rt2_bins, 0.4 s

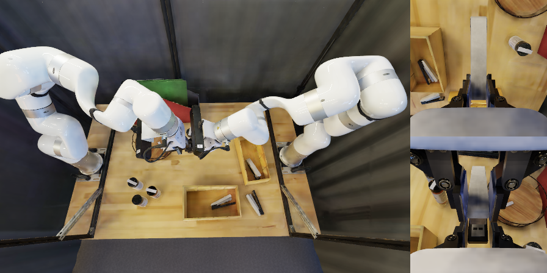R -29 -3 280, -1 71 -70, 100 7 6, 28. L -33 13 327, 6 -20 -98, 100 6 5, 21. Camera -328 -60 1002, 43 -1 -90, -4 -100 0

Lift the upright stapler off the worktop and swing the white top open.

0 128 128 128 128 128 128 255 128 133 134 121 128 128 204
